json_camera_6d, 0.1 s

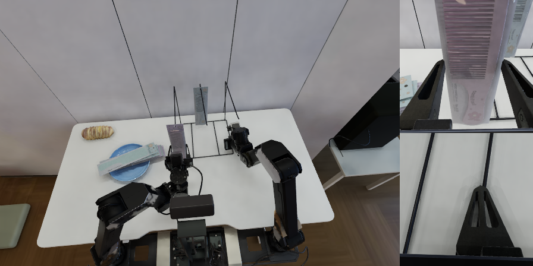R 153 23 1053, -20 -32 93, 97 -20 14, 0. L -87 61 858, -9 -81 57, 100 -8 3, 61. Camera 903, -2 -56 -83
{"right": {"position": [0.153, 0.023, 1.053], "rotation": [-0.141, -0.927, -0.347, 0.970, -0.200, 0.141], "gripper": 0.000}, "left": {"position": [-0.087, 0.061, 0.858], "rotation": [-0.023, -0.575, -0.818, 0.996, -0.084, 0.032], "gripper": 0.061}}

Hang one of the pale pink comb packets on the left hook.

{"right": {"position": [0.159, 0.048, 1.067], "rotation": [-0.166, -0.950, -0.266, 0.970, -0.206, 0.130], "gripper": 0.000}, "left": {"position": [-0.087, 0.057, 0.866], "rotation": [-0.017, -0.579, -0.815, 0.996, -0.084, 0.039], "gripper": 0.019}}
